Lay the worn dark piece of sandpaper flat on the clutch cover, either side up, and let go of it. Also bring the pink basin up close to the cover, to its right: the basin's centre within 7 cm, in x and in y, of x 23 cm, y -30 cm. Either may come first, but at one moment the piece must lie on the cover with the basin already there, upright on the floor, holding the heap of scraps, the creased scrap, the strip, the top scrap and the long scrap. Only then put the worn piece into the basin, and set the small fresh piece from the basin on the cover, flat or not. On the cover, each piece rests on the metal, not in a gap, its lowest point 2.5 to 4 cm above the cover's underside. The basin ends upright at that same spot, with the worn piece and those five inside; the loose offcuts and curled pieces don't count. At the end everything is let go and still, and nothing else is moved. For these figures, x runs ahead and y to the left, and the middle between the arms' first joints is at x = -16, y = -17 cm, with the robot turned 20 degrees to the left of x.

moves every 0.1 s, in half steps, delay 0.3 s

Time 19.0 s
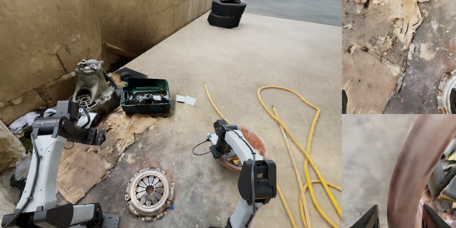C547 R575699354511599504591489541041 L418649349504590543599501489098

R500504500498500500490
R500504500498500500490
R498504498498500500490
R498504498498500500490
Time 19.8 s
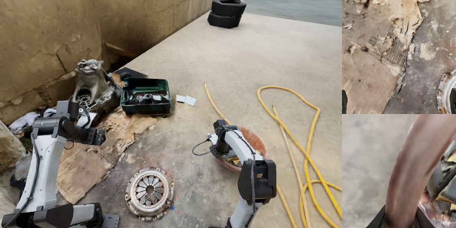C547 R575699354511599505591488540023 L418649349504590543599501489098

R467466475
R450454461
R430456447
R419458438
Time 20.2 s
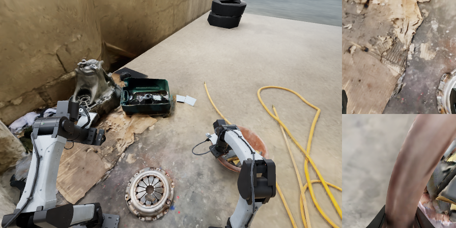C547 R574699354511599503591488540023 L418649349504590543599501489098

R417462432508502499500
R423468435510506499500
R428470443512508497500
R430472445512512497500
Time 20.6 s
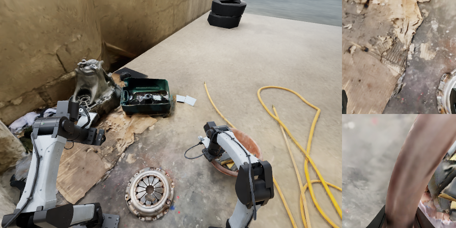C547 R561698346510600499590492543023 L418649349504590543599501489098

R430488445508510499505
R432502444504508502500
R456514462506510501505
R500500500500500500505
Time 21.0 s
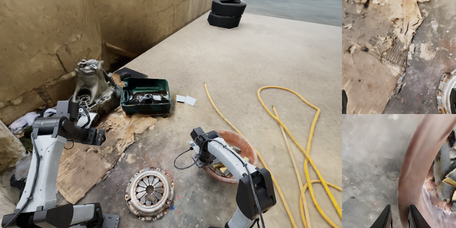C547 R548695337512599502589488544018 L418649349504590543599501489098

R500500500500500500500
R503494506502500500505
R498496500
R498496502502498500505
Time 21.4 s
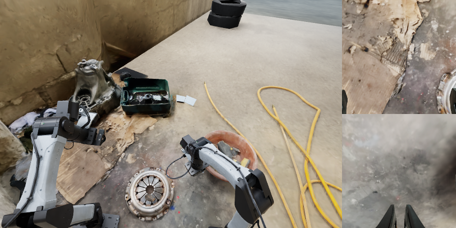C547 R541698330513599498589489544011 L418649349504590543599501489098

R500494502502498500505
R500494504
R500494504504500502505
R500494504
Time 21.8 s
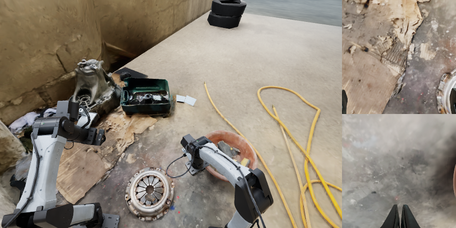C547 R541698330513599498589489544005 L418649349504590543599501489098

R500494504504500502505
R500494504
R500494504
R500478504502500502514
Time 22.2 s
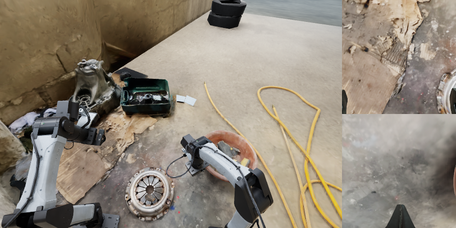C547 R541698330514599498589489544000 L418649349504590543599501489098

R503462506502500502512
R514428517506502501540
R528406523508504503540
R552420535508504503539
R570442541506504501519
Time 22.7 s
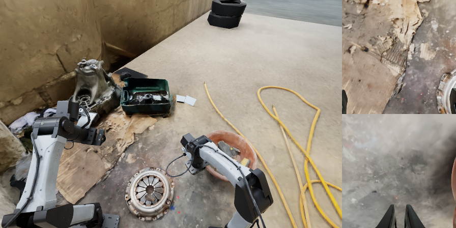C547 R541696331513599499589489544019 L418649349504590543599501489098

R568480535502500498508
R555504533
R534516523498494496500
R520520520498494498500
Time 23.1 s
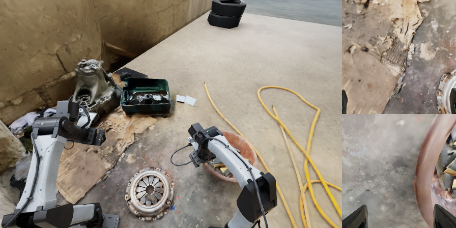C547 R547684338509599505592489539065 L418649349504590543599501489098

R512518515
R507516511
R505516508
R505516506
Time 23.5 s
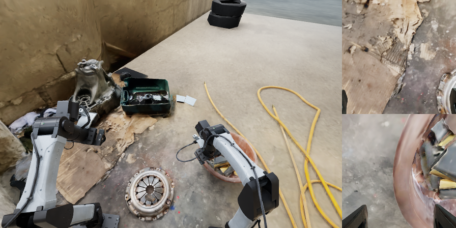C547 R552684340509599505591489540065 L418649349504590543599501489098

R505516506
R507516505
R506514503
R504510502
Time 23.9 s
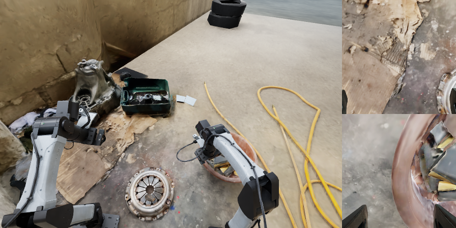C547 R552684341509599506591489540065 L418649349504590543599501489098

R502504500
hold
hold
hold
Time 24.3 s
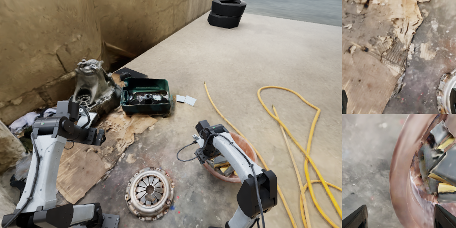C547 R553686342510599504591489541065 L418649349504590543599501489098

R502520500
R502540500
R500558502
R499560508
R497548514506500501500
R496538517508500501500
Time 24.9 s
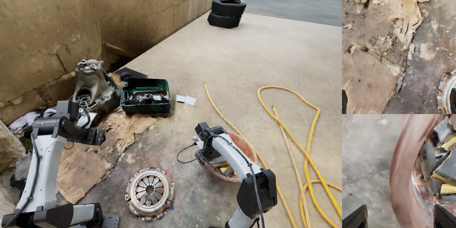C547 R553689341510599503591489541065 L418649349504590543599501489098

R496520517508500501495
R497506512506500501495
R497498510504502502490
R499498506502502502490
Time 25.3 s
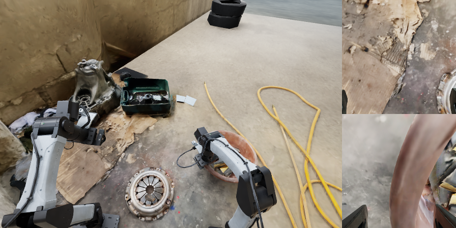C547 R554698340511599502590489541064 L418649349504590543599501489098

R498498504502500500490
R498498504502500500490
R498498502502500500490
R498498502502500500490
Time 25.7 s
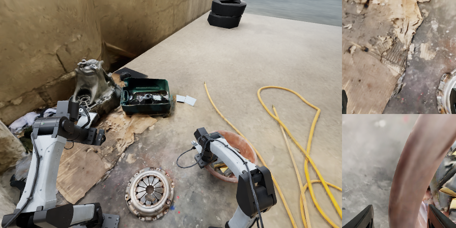C547 R553699341511599504591489541051 L418649349504590543599501489098

R498498502500500500490
R498498500500500500490
R498498500500500500490
R498498500500500500490
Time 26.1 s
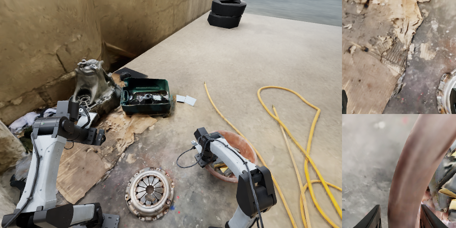C547 R553699342511599504591489541037 L418649349504590543599501489098

R500498500500502500490
R498498500500500502490
R496498500500500502490
R496498498500502502495
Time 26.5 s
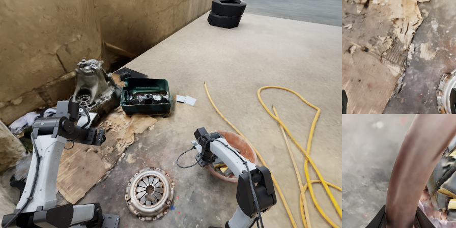C547 R554699342512599505590488541024 L418649349504590543599501489098

R498498496498502502495
R498488496498502502495
R493478495498502502505
R480464482
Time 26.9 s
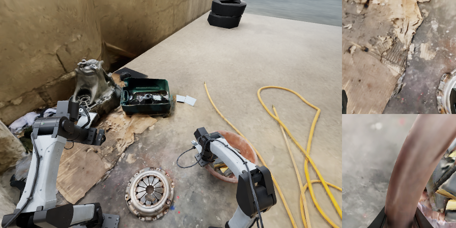C547 R554699342512599505590487541022 L418649349504590543599501489098

R469456473
R451464455
R442470445
R448484447508502497500
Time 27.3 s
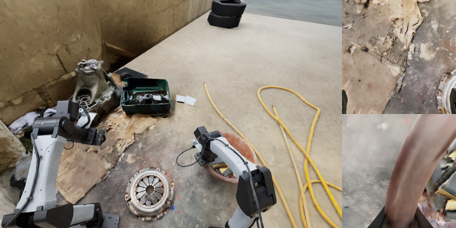C547 R552697341509600503591490541022 L418649349504590543599501489098

R459494452510504497500
R483508468510506495500
R492516485510508495500
R501514494508506497500
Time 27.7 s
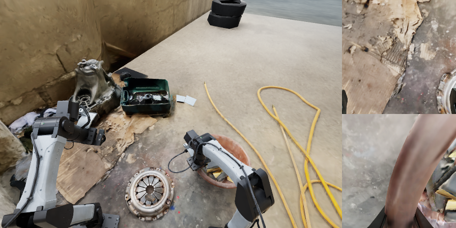C547 R541696333508600501590492543022 L418649349504590543599501489098

R503512494506504497500
R506508495
R506504495
R508502495502502500540
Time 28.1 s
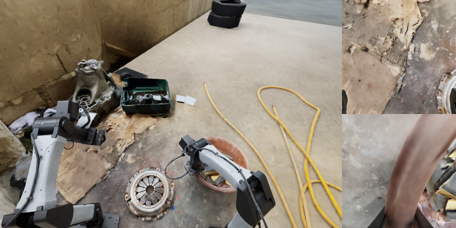C547 R538698330511599504590489542022 L418649349504590543599501489098

R507502493502502500540
R506502495502502500528
R504500496502500500506
R504496500
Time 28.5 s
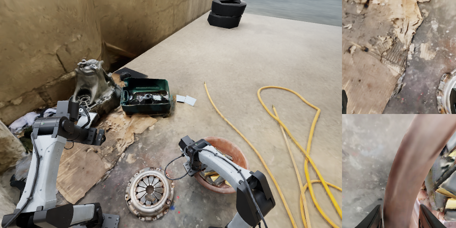C547 R538699330511599504590488541048 L418649349504590543599501489098

R502494502
R500496502
hold
hold
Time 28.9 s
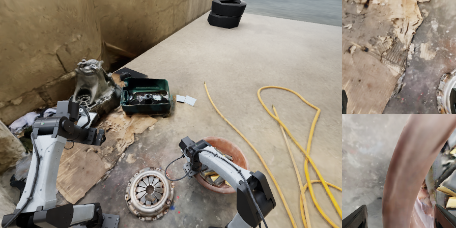C547 R539699329511599503591488541065 L418649349504590543599501489098

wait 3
R500486500
R500470500
R487436493502510502500
R473406489504518504500
R435400468507532505495
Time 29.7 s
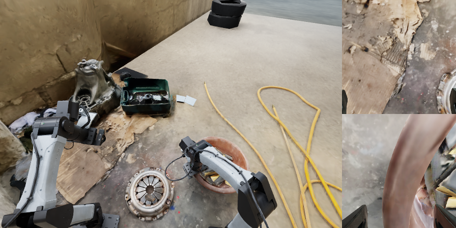C547 R539698329511599504591488541065 L418649349504590543599501489098

R404410443507540505495
R384450425502550504500
R378486422500558502500
R378526428500564500500
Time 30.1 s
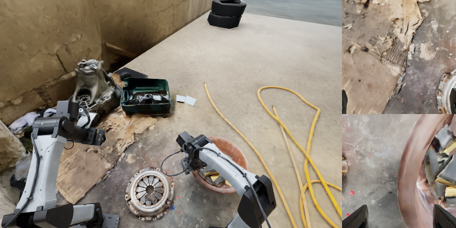C547 R531686329508599509594490533062 L418649349504590543599501489098

R375546434502566500500
R378554444506566501500
R377556454511564505500
R388558463513560507500
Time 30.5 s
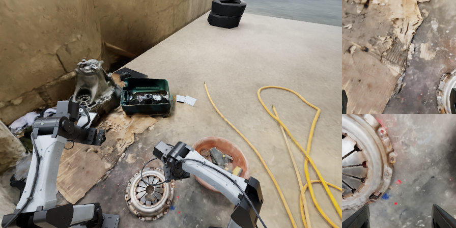C547 R510682316506599510599492515061 L418649349504590543599501489098

R398560468513556507500
R415558476513548507500
R428556483511542507500
R447550491509532505500
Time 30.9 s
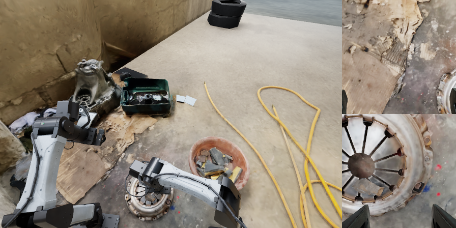C547 R492691306508599510599493489061 L418649349504590543599501489098

R457544496508524503500
R470534501506516501500
R478526502506508499500
R486518503504504500500
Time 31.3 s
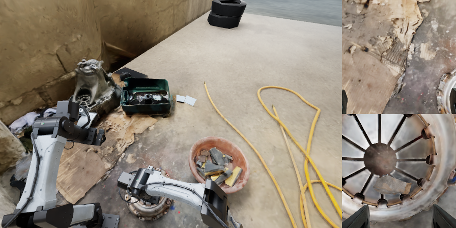C547 R483699302508599512596496472061 L418649349504590543599501489098

R490514503
R492514501
R496514500
R498514500
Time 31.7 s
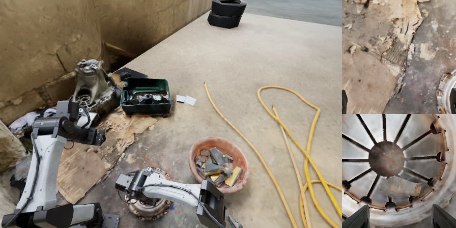C547 R480701302507599513595498468061 L418649349504590543599501489098

R498512500
R498508500
hold
R498496500
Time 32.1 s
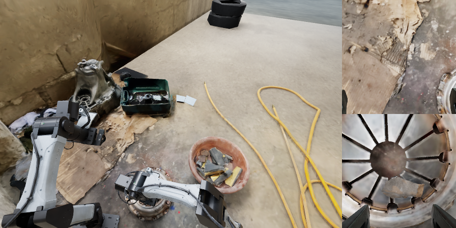C547 R480703302507599514594498467061 L418649349504590543599501489098

hold
hold
hold
hold
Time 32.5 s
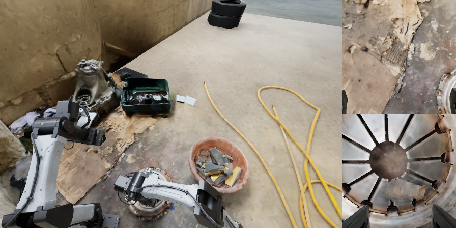C547 R479703302508599515594497467061 L418649349504590543599501489098

R504514500500516498500
R506528499500530498500
R506542499500528498500
R506550499500520498500
R506544499500512500500
R506534499500506500500
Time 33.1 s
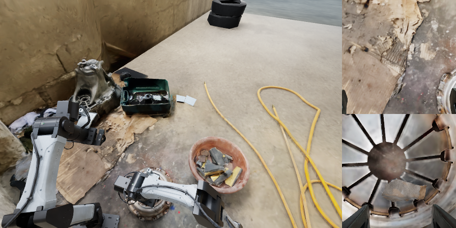C547 R479705302509599514592497461061 L418649349504590543599501489098

R502522500
R502514500
R504512500500502498495
R506512499500502498495
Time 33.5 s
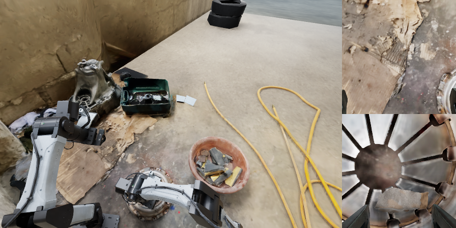C547 R480710302510599514589497455061 L418649349504590543599501489098

R508512499498502498492
R506512499498500498492
R504508500498500498492
R500502500500500500492
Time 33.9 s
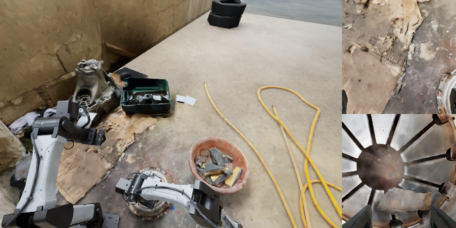C547 R480710302509599514589498454055 L418649349504590543599501489098

R502502500500500498492
R502502500500500498492
R504502500498500498492
R504500500498500498492
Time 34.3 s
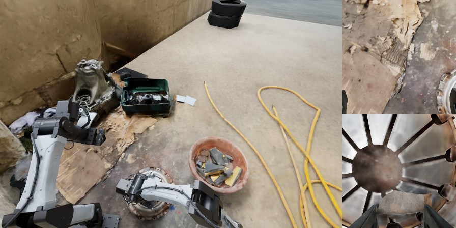C547 R480711302510599514589498454045 L418649349504590543599501489098

R504500500498500498492
R506502497498500496492
R508502497498500496492
R510504495498500496492
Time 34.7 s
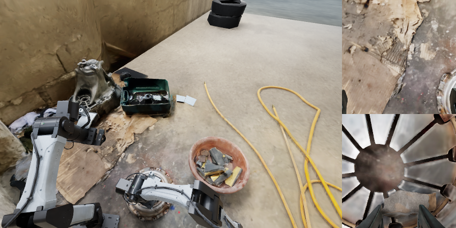C547 R479711302509599514589499454034 L418649349504590543599501489098

R510504495498500496492
R510506495498500496492
R512506495497500494492
R512506495497500494492
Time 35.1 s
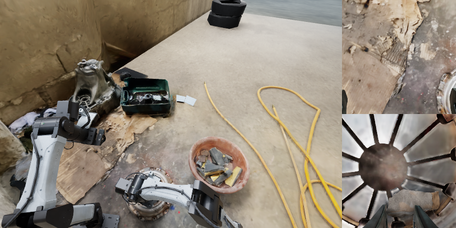C547 R479710302508599515589500454027 L418649349504590543599501489098

R514508495497500494492
R514508495497500494492
R508504497498500496493
R506504497498500498493
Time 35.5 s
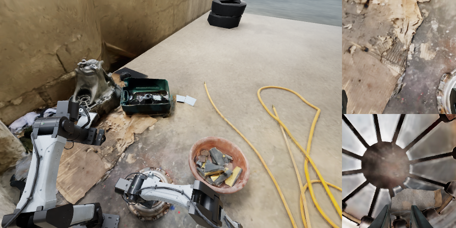C547 R479710302508599514589499454019 L418649349504590543599501489098

R508504497498500498494
R510504497500500496495
R510504497500500496495
R512504497498500496495
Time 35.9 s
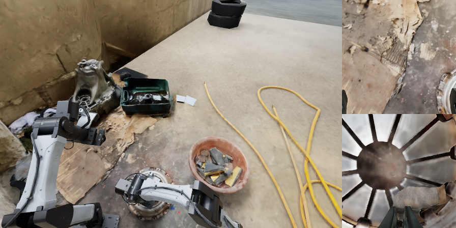C547 R479711302509599514589499455009 L418649349504590543599501489098

R514504499
R512504499
R512504499
R512504499499500494506
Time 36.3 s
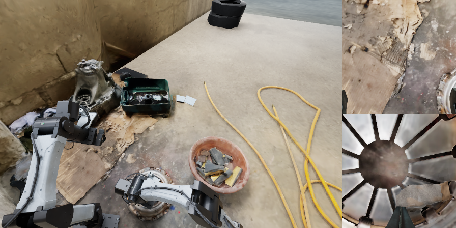C547 R478711302508599514589500455000 L418649349504590543599501489098

R512502499
R512502499
R512502499
R512502499
R512502499
R512502499
R512502499
R510486499
R510470499
R522460500500496502540
R524452502503490512540
R511452507506488521540
R489452515509490529523
R466456517509492531515
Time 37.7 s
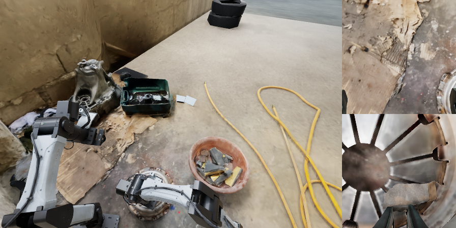C547 R484710300515598512589492455027 L418649349504590543599501489098

R455460514509494529500
R453460515509494527500
R455460514509496525500
R457460512509496525500
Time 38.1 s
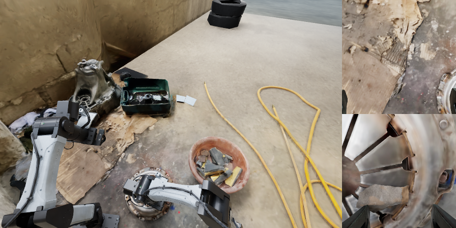C547 R490709300514598512591492458061 L418649349504590543599501489098

R457460512509498525500
R461462512506498523500
R471472509506498518500
R479484506503498510500
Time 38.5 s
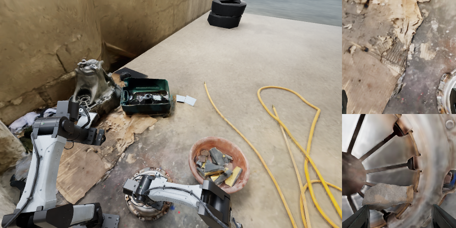C547 R488708300511599513591495459061 L418649349504590543599501489098

R488494503
R496500500
R500504498
R504506498
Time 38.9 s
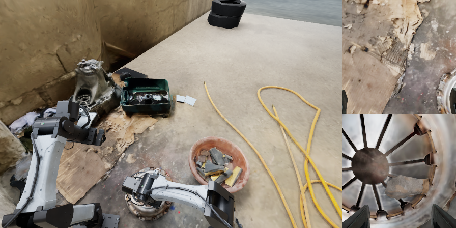C547 R484704302502599516592504460061 L418649349504590543599501489098

R504506498
R504506498
R504506498
R504506498
R504506498
R504506498
R504504500
R504504500
R504504500
R502504498
R502504498
R502504500
R502504500
R502504500
hold
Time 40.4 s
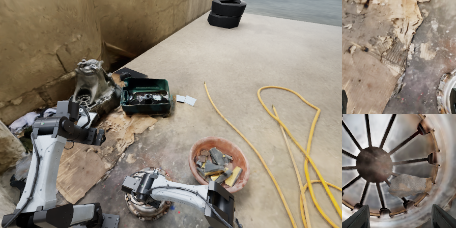C547 R484704302502599516592505460061 L418649349504590543599501489098

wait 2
R506510501498504498500
R510518503496506496500
R514532503495508494500
R517542504495508494500
R513540505496508498500
R502534504498506502500
R494522505500506504500
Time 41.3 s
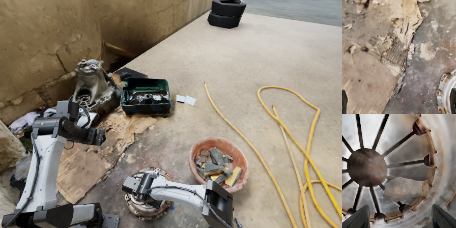C547 R486707301505599514591501460061 L418649349504590543599501489098

R490514505501504506500
R492510505
R494508505
R494508505
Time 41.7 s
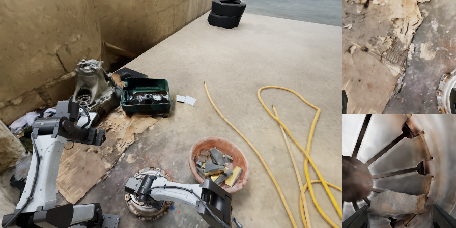C547 R487711301507599512591498458061 L418649349504590543599501489098

R494508505
R494508505
R494508505
R494508505
R494508505
R494508505500504504495
R494508505500504504495
R494508505500504504492
R494508505500504504492
R496506504500504504492
R496506502502502502492
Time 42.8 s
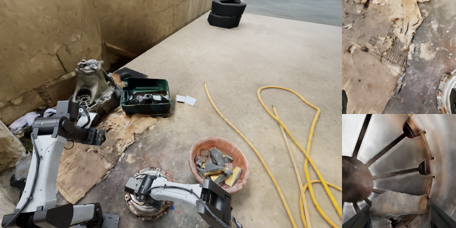C547 R487712301507599512591499458056 L418649349504590543599501489098

R496506502502502502492
R498506502500502502492
R498506502500502502495
R498506502500502502495
